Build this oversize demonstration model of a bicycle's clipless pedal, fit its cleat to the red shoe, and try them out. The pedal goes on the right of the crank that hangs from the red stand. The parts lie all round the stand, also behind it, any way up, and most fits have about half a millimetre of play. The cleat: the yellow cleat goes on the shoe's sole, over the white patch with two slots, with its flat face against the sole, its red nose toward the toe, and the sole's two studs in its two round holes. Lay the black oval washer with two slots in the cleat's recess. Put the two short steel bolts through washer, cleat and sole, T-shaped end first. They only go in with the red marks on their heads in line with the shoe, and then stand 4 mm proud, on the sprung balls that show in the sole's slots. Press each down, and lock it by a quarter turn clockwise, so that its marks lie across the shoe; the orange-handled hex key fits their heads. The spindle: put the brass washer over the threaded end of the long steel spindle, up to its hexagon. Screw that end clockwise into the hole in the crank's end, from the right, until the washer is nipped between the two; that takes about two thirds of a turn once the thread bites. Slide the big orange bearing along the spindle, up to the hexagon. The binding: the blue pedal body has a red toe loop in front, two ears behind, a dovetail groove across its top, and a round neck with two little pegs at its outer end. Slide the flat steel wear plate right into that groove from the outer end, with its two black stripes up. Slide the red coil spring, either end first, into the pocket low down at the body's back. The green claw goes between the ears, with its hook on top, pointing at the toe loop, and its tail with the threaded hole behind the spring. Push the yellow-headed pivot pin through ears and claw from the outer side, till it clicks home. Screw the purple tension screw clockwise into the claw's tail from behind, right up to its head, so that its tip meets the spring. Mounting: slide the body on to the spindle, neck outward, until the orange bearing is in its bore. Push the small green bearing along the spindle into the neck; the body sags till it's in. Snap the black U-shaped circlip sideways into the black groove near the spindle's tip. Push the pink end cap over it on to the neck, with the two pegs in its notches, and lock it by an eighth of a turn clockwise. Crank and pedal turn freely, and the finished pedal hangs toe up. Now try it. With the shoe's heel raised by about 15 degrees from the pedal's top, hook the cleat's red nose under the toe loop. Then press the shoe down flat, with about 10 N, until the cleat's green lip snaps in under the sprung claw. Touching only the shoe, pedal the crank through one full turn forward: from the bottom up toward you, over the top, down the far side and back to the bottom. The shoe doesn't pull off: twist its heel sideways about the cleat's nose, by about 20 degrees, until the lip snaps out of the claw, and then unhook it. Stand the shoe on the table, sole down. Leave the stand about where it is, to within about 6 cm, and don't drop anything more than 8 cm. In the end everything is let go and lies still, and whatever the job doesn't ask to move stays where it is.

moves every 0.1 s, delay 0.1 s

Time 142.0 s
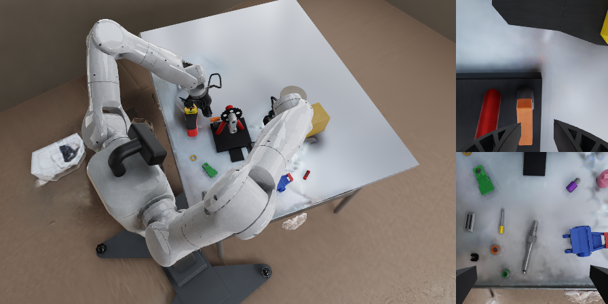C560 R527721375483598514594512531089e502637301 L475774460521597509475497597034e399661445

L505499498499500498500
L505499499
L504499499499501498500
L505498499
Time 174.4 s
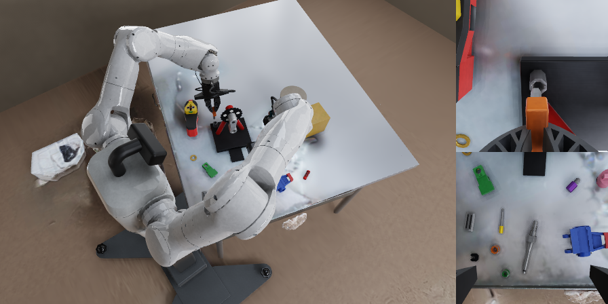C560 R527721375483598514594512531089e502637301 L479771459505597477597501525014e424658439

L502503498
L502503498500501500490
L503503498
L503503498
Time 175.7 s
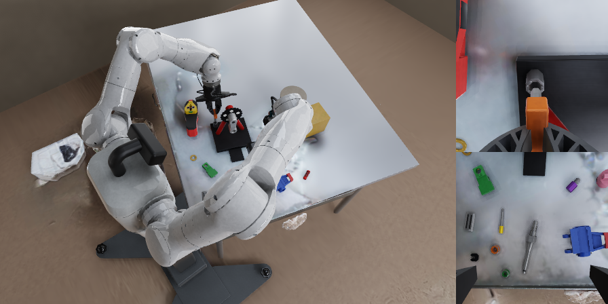C560 R527721375483598514594512531089e502637301 L481774458505597478597501523014e426659439

L499504499
L499503500
L499503500
L500504500
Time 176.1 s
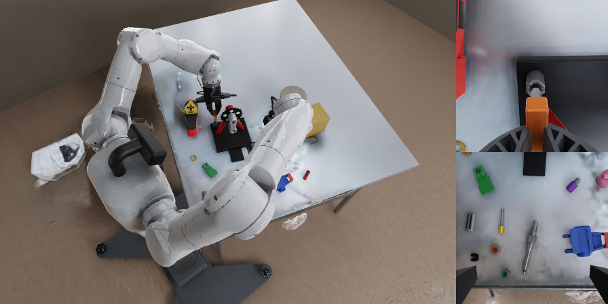C560 R527721375483598514594512531089e502637301 L480775458505597478597501523014e426660439

L500503500
L500502500
L500502500
L500503500
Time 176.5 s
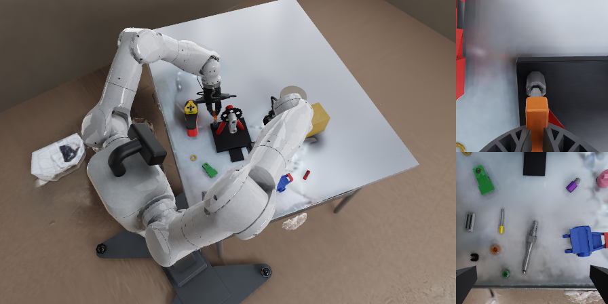C560 R527721375483598514594512531089e502637301 L480776458505597478597501523014e426661440

L500504500
L500504501
L500504501
L501504500
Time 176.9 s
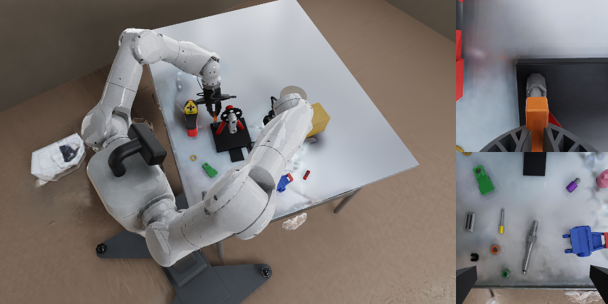C560 R527721375483598514594512531089e502637301 L480778458505597478597501523014e427661440

L500504500
L500503500
L500503500
L500504501
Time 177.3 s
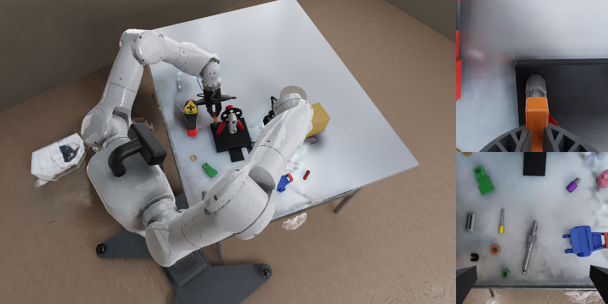C560 R527721375483598514594512531089e502637301 L480779458505597478597501523014e427662440

L500504501
L500504500
L500503500
L500503500
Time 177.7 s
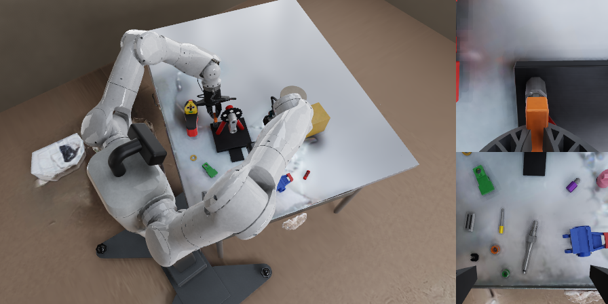C560 R527721375483598514594512531089e502637301 L480781458505597478597501523014e428663440

L500504501
L500504501
L500504500
L500504500
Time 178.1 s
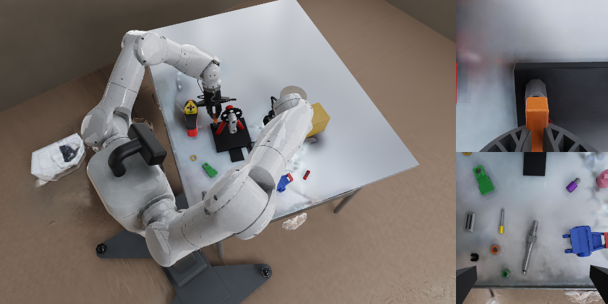C560 R527721375483598514594512531089e502637301 L480782458505597478597501523014e428664441

L500503500
L500502501
L500502501
L500502500
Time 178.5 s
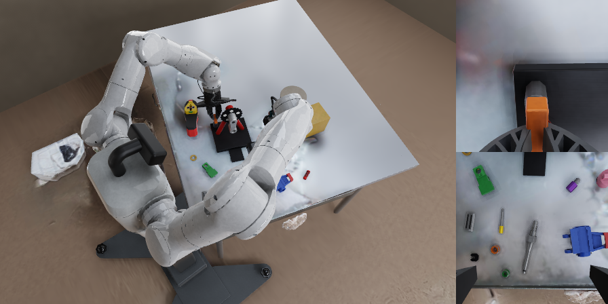C560 R527721375483598514594512531089e502637301 L480783458505597478597501523014e429664441

hold
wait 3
L500500501500500500514
L500500501500500500514
L500500500500500500511
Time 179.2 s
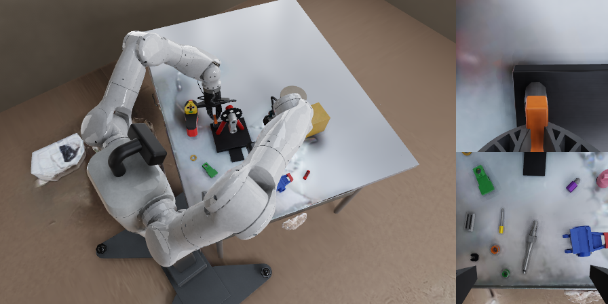C560 R527721375483598514594512531089e502637301 L480783458505597478597501523020e429665441

hold
hold
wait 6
R500506499502501501460 L500496501
R499512498504502501460 L500492502
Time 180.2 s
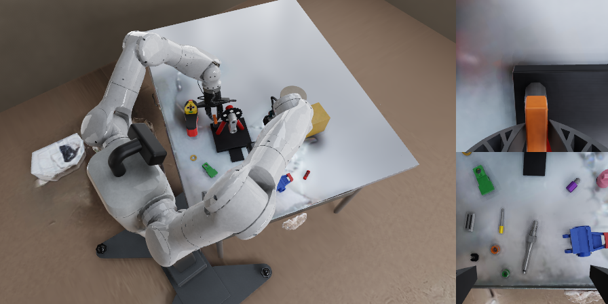C560 R528721375483598514595511531082e502637300 L480783458504597478597501523026e429664441

R498511497503501501461 L501492502
R497511496503501502479 L500492502
R498512497505502502491 L500492502
R498514496505502502500 L500491502
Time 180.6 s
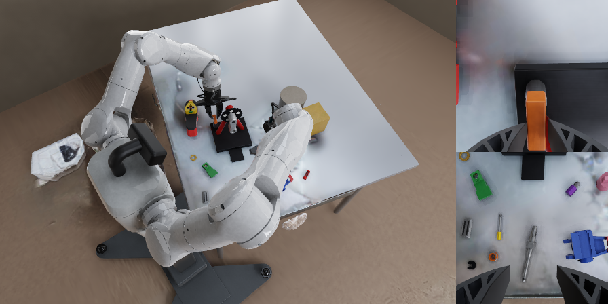C560 R527726374482596520595511529038e504639296 L480780458504598478597501523026e428663440

R498514496505502502500 L500491502
R498514496505502502500 L500491502
R497514496505502502500 L499491502
R498509498503501501500 L499494502
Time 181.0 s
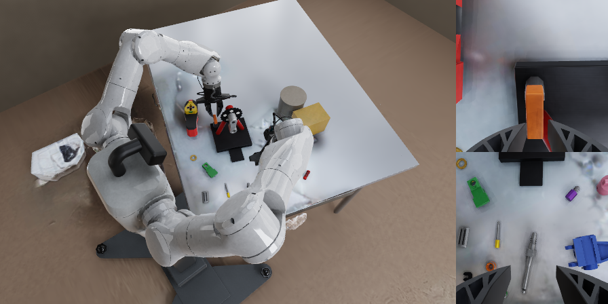C560 R527732373481594527596511527037e507642290 L480777459504598478597501523026e427662440

R498509498503501501500 L500496501
R498512498504501501500 L499496501
R497514496504502502500 L499496501
R497515496504502502500 L499496501
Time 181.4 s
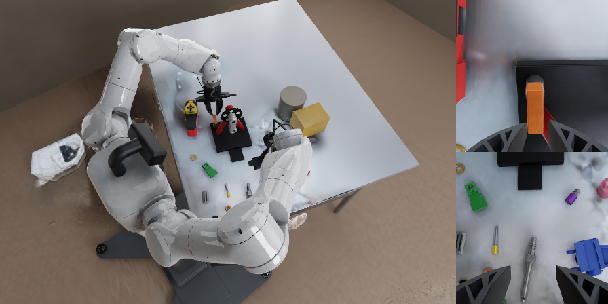C560 R526736372481593533596510526037e509644286 L480776459504598478597501523026e426661440

R497515496505502502500 L500496501
R497515496505502502500 L500496501
R497515496504502503500 L500496502
R497515496504502502500 L500497502
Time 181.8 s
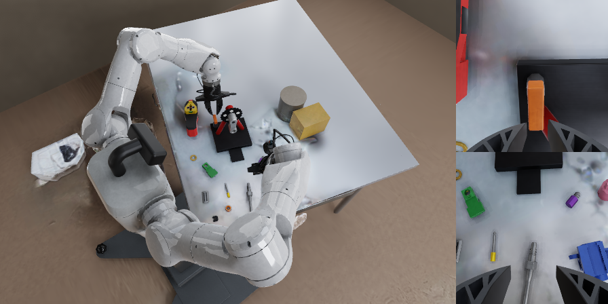C560 R526741371480590539596510524037e511647282 L480774459504597478597501523026e426660440

R498515496505502502500 L500498501
R497515496505502502500
R498515496504502502500
R497515496504502502500
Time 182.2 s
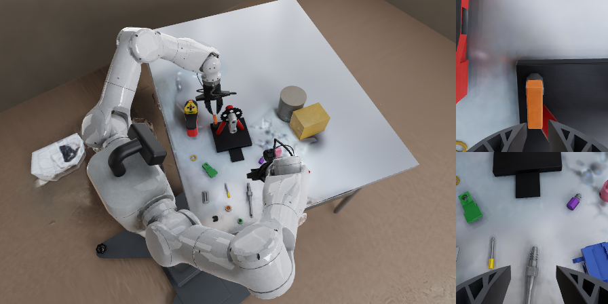C560 R525747370479586546597511522037e513652277 L480774459504598478597501523026e426660439

R498515496505502502500
R497515496505502502500
R498515496504502502500
R497515496504502502500
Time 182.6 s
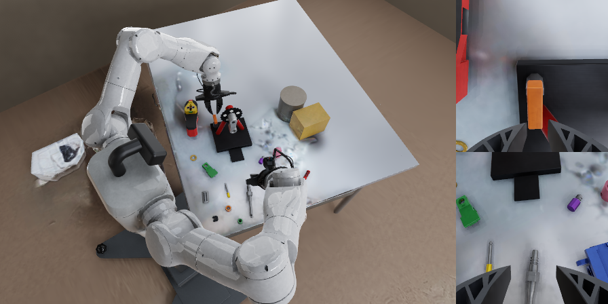C560 R525753369479582553597512520037e515657273 L480774460505597478597501523026e426660439

R498515496505502502500
R497515496505502502500
R497515496504502502500
R497515496504502502500
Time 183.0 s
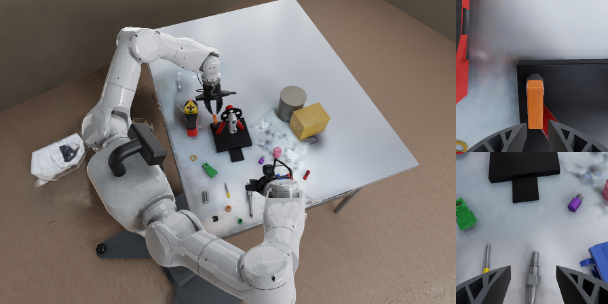C560 R524759367479578559597512519037e517662269 L480774460505597478597501523026e425660439

R498515496505502502500
R497515496505502502500
R497515496504502502500
R497515496504502502500
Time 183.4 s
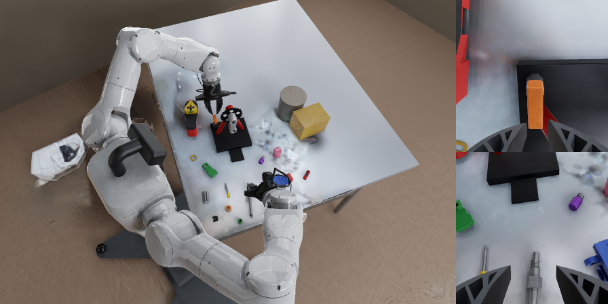C560 R524764366479573565598513517037e518668266 L480774460505597478597501523026e425660439

R498515496505502501500
R498515496505502501500
R498515496504502502500
R498515496504503502500
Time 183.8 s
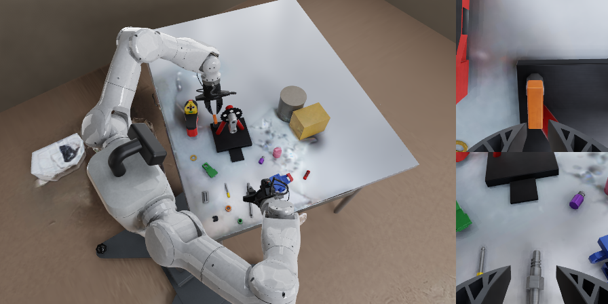C560 R523770365479568570598514516037e519673263 L480774460505597478597501523026e425660439

R499515496504503502500
R498515496504502502500
R500515496505502501500
R500515497505502502500
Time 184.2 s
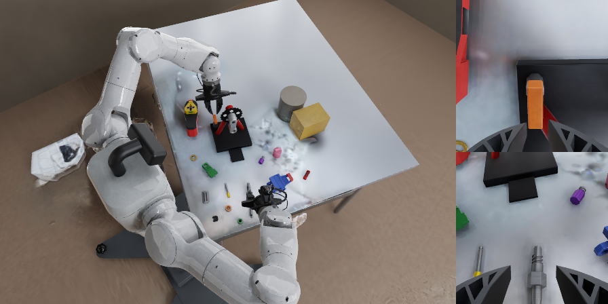C560 R522776364480563575598515514037e520678262 L480774460505597478597501523026e425660439

R499515496504503502500
R499515496504502501500
R499514496504502501500
R501509498502502501500
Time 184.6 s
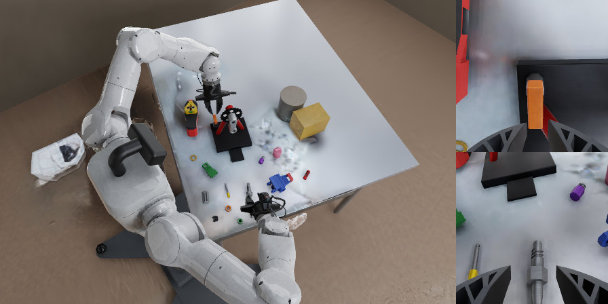C560 R521782362481557580598516512037e521684261 L480774460505597478597501523026e425660439

R500508498503501501500
R500509498504501501500
R499513496503502501500
R500511498503502501500
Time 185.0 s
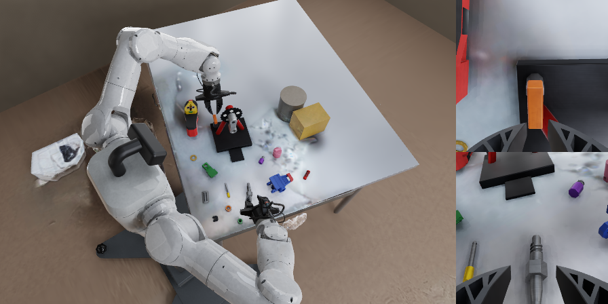C560 R521785362482553583598517511037e522687261 L480774460505597478597501523026e425660439

R500509497
R500508498502501501500
R500507499503501500500
R500508498
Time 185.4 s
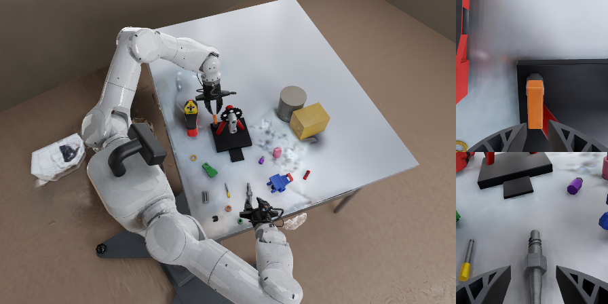C560 R521789361483549585598518510037e523690262 L480774460505597478597501523026e425660439

R500506498501501500500
R500505499502501501500
R499505499
R500505499
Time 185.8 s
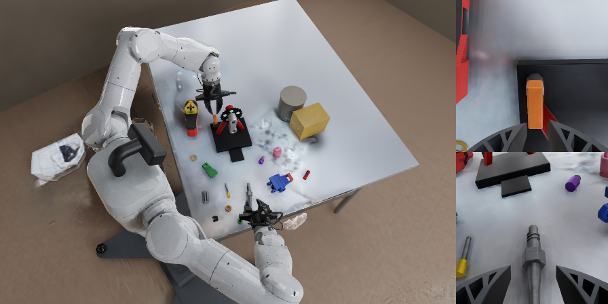C560 R521791360484547587598518509037e524692263 L480774460505597478597501523026e425660439

R500504499501500500500
R500504499502501500500
R500504499
R500504499
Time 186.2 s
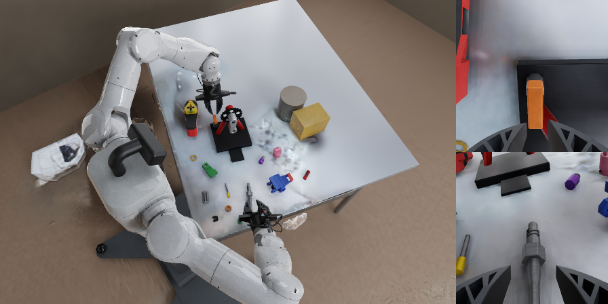C560 R521792360484546588598518508037e524693264 L480774460505597478597501523026e425660439

R500503500501500500500
R500503500
R500504499501501500500
R500504499
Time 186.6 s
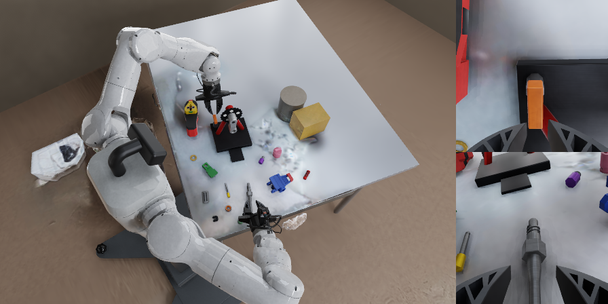C560 R521794360484545588598518508037e525694265 L480774460505597478597501523026e425660439

R500504499501500501500
R500503500
R500503499501500500500
hold
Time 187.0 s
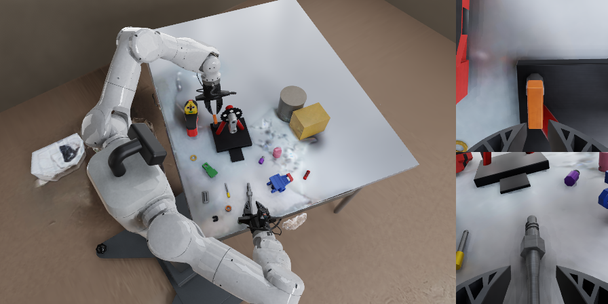C560 R520795359484543589598519508037e525695266 L480774460505597478597501523026e425660439

hold
hold
hold
R500502504
R499503508
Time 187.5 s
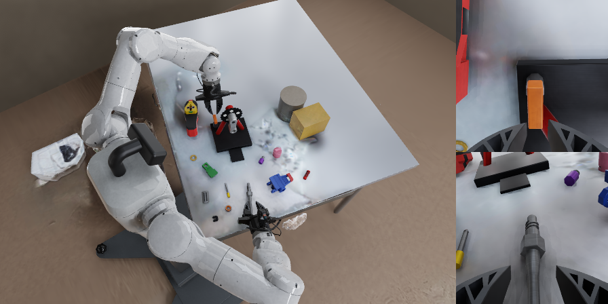C560 R520795359484543589598519508037e526696267 L480774460505597478597501523026e425660439

R499502506
R499502505
R500503506
R499503507
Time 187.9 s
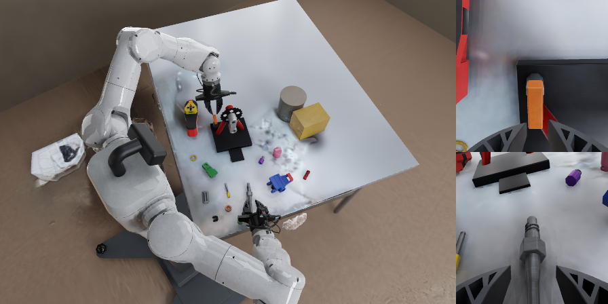C560 R520796362484543589598519508037e527697269 L480774460505597478597501523026e425660439

R499503506
R499503505
R500502505
R500502505
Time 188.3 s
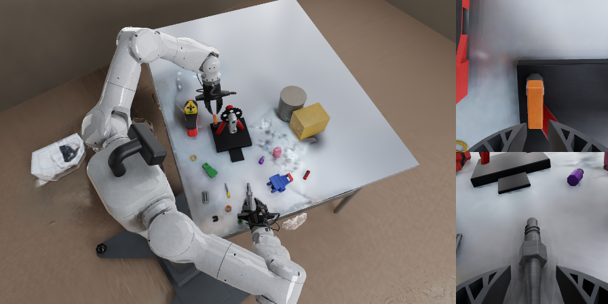C560 R520798364484543589598519508037e528698272 L480774460505597478597501523026e425660439

R500501503
R499501502
R500501503
R500501503
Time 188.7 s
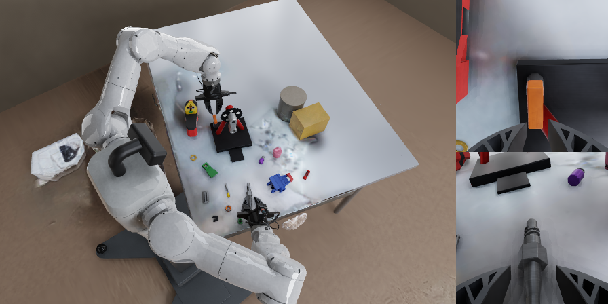C560 R519798365484543589598519508037e529698273 L480774460505597478597501523026e425660439

R500502503
R500502503
R500501503
R500501503
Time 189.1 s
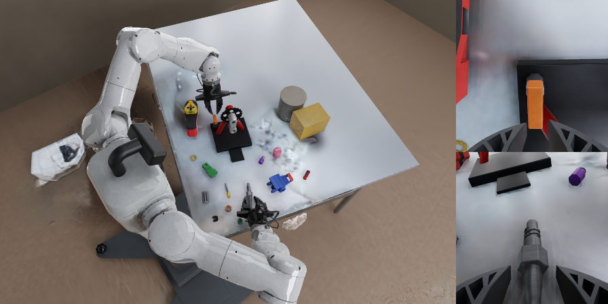C560 R519799367484543589598519508037e529699275 L480774460505597478597501523026e425660439

R500502503
R500502503
R500501504
R499501504
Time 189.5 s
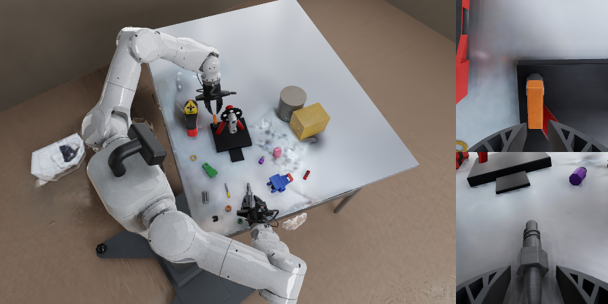C560 R519799368484543589598519508037e530699276 L480774460505597478597501523026e425660439

R500501503
hold
hold
R500500500501500500464
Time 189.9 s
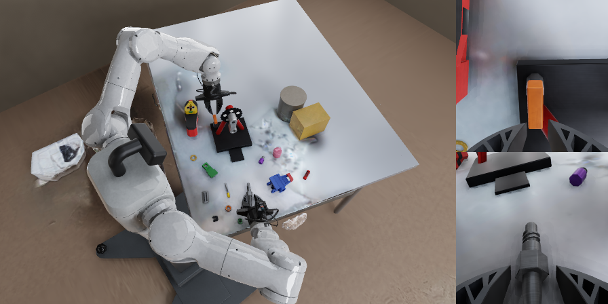C560 R519800369484543589598519508037e530699277 L480774460505597478597501523026e425660439

R500500500501500500464
R499501500500500500478
R500501500500500500487
R500500499500500500487
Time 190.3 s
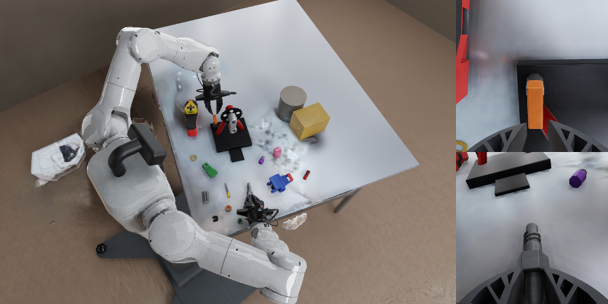C560 R519800369484542590598519508014e530700277 L480774460505597478597501523026e425660439

R499501499499500500487
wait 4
R499496499 L500495502
R499492499 L499489503
R497480505503498500490 L498482501
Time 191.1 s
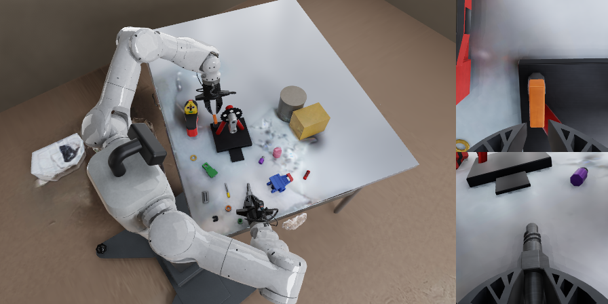C560 R519799369484543589598519508014e530699276 L480772460504597478597501523026e425659439

R493470510506496500490 L496477498501499500500
R493475510506497499490 L495484495502498500500
R494483508504498499490 L495492493502498500500
R494485508504498500490 L494496491501498500500
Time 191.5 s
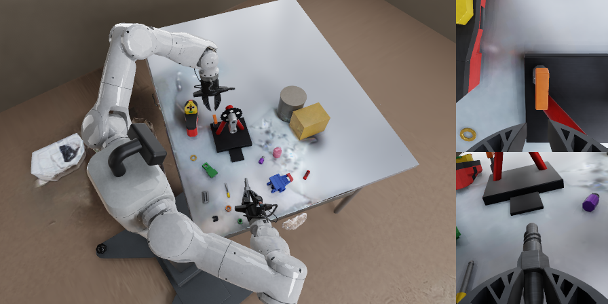C560 R516791371481539590598518513014e529696274 L478766458504598479597501525026e422654437

R494485509504498499490 L495496491502498500500
R494485509505498499490 L495497492
R495484509505498499490 L495497492502498500500
R495485508504497499490 L494497492502498501500
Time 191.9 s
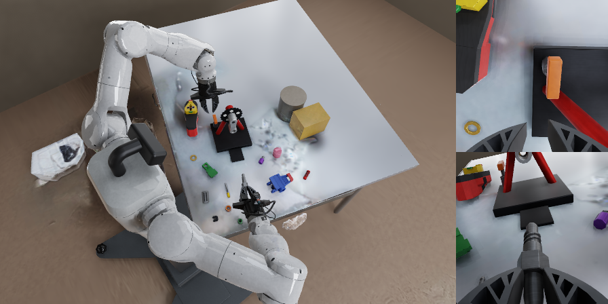C560 R513786374478535591597516517014e529695274 L476765455505598481596501528026e419651435

R495485509504497500490 L494497489501498501500
R494485509505497500490 L494498488502498500500
R493484510505498499490 L493499488502498500500
R493485509505497499490 L493498488502498501500
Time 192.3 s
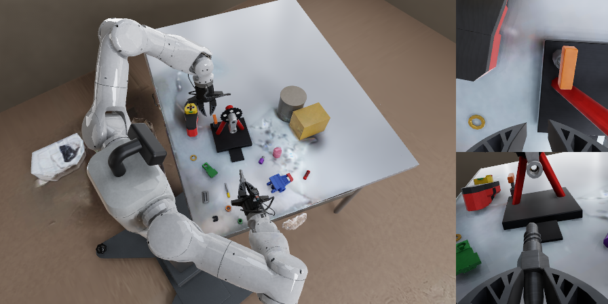C560 R511782376475531592597515521014e529694274 L474765451505598483595501530026e417648434

R494485509505497499490 L494498488502498501500
R494485509504497499490 L494499488502498501500
R493485510504497500490 L493499488502498501500
R495488508504498500490 L495499491
